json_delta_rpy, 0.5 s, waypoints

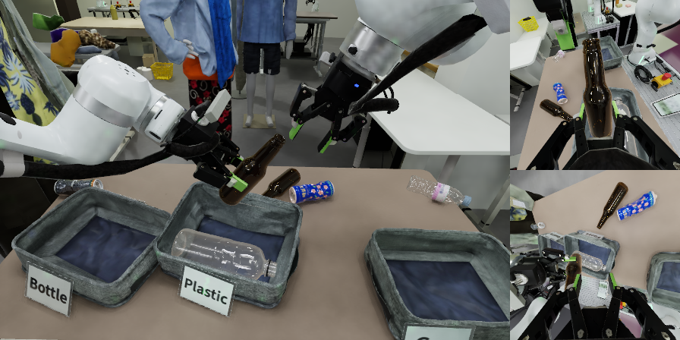R 464 -103 296, 7 41 -91, -5 -91 -41, 62. L 441 19 221, -13 -82 -56, -98 18 -3, 54. Camera -46 7 580, 82 -1 -57, 0 -100 2

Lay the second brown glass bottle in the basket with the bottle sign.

{"right": {"position": {"x": 84.2, "y": -36.9, "z": -100.4}, "rotation": {"roll": -11.9, "pitch": 8.8, "yaw": -30.3}, "grip": 0.93}, "left": {"position": {"x": 12.2, "y": 125.2, "z": -26.8}, "rotation": {"roll": 16.7, "pitch": -9.2, "yaw": -1.2}, "grip": 0.17}}
